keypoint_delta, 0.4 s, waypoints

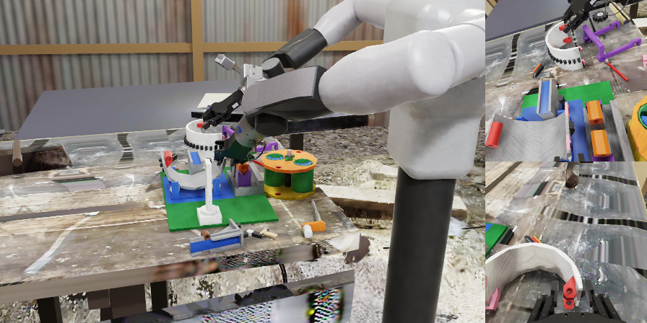R -109 458 1500, -79 50 -36, -43 -2 90, 35. L -36 435 1136, -32 67 67, 95 25 20, 23. Camera 531, 0 36 93, 100 0 0

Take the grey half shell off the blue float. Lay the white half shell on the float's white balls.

R501503500496501511506502493 L493515515501499501501499502
